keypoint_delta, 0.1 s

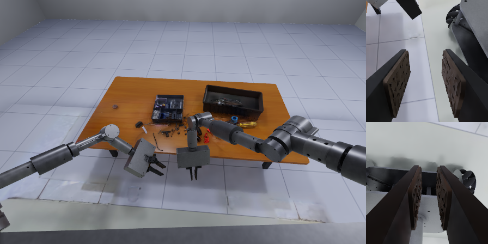R 46 819 369, 5 92 -39, 99 0 13, 13. L -108 759 374, 70 70 -16, -23 0 -97, 29. Base. Camera 896, -1 75 66, 100 1 0

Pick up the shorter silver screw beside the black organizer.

R500500500496500499505500500 L500500500501500505498500496 B510500500
